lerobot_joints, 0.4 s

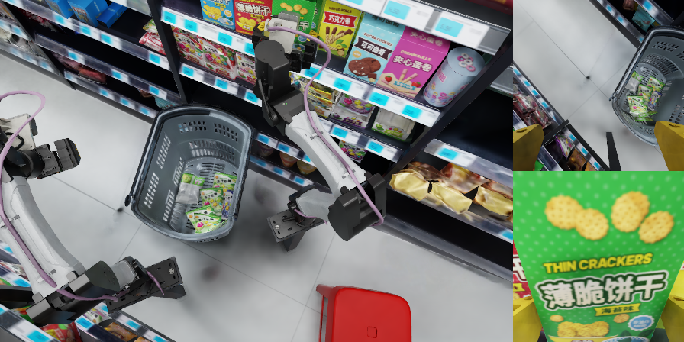R joints 9 62 60 1 50 -1, 339 -324 284, 76 -65 -2, -65 -76 4, 92. L joints 12 76 98 -82 5 11, 275 294 203, 51 2 -86, -1 -100 -2, 94. Camera -185 -23 865, 36 -15 -92, -39 -92 0
{"right_j1.pos": 9.1, "right_j2.pos": 62.1, "right_j3.pos": 59.6, "right_j4.pos": 0.8, "right_j5.pos": 49.9, "right_j6.pos": -0.8, "right_grip.pos": 98, "left_j1.pos": 12.3, "left_j2.pos": 75.9, "left_j3.pos": 97.7, "left_j4.pos": -82.1, "left_j5.pos": 5.3, "left_j6.pos": 11.4, "left_grip.pos": 100}

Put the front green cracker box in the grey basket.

{"right_j1.pos": 8.9, "right_j2.pos": 63.1, "right_j3.pos": 61.4, "right_j4.pos": 0.4, "right_j5.pos": 50.2, "right_j6.pos": 0.1, "right_grip.pos": 80, "left_j1.pos": 12.3, "left_j2.pos": 75.9, "left_j3.pos": 97.7, "left_j4.pos": -82.1, "left_j5.pos": 5.3, "left_j6.pos": 11.4, "left_grip.pos": 100}
